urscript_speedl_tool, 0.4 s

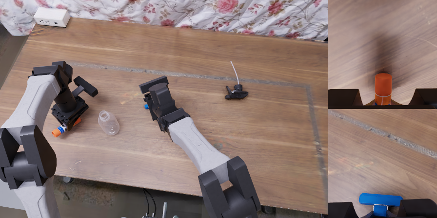R -28 767 360, -29 69 66, 91 0 41, 19. L -356 749 285, -7 99 -10, 80 -1 -60, 24. Camera 782, 0 90 43, 100 0 0

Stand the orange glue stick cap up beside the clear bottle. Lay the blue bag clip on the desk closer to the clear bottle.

speedl(in_tool([0.001, 0.003, -0.002, 0.00, -0.01, -0.01]), a=5) # right
rq_move(87) # right
speedl(in_tool([0.045, -0.018, 0.034, 0.05, 0.04, -0.01]), a=5) # left
rq_move(191) # left
